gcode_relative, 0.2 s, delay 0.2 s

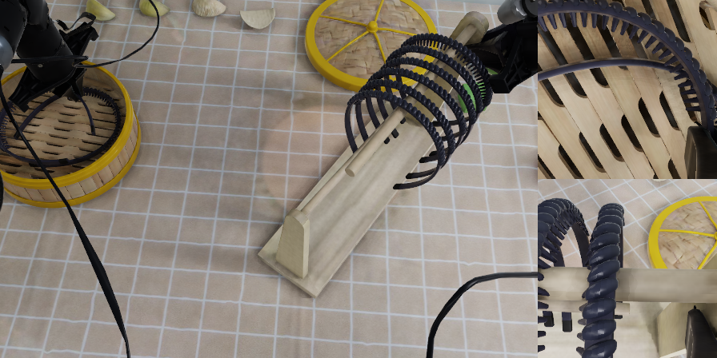R 544 -187 194, 42 67 -62, 86 -52 2, 11. L 519 347 63, 19 -1 -98, 84 -51 16, 3. Camera 6 0 753, 50 6 -86, 12 -99 0

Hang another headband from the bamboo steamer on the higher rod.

T1 G91 G1 X0.0 Y0.0 Z0.0 A0.0 B0.0 C0.0 S6.3
T2 G91 G1 X-2.0 Y0.1 Z13.5 A0.2 B-1.3 C-0.1 S0.0
